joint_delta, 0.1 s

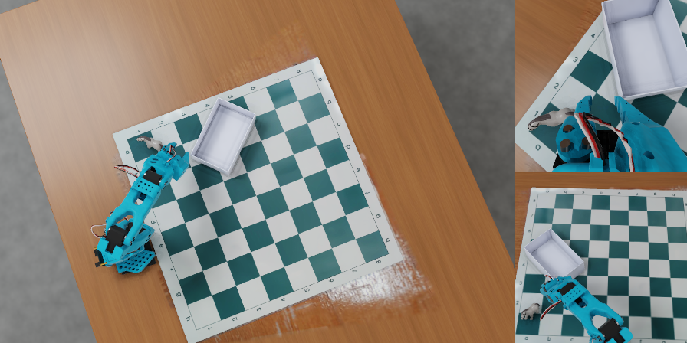R joints -46 -21 46 31 82, 153 168 64, 42 41 -81, 60 -80 -9, 26. Camera 218 -160 1498, 6 16 -99, 95 -32 0

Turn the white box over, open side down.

R525527490475616498
